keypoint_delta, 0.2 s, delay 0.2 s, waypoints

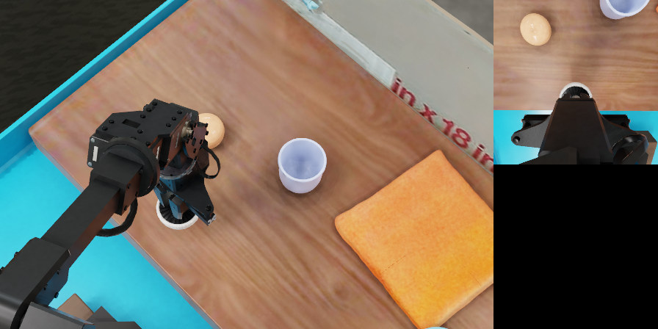R -70 774 309, -1 100 -2, 71 -1 -70, 13. Camera 840, 0 91 41, 100 0 0

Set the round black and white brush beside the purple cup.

R500494501509501494491501512
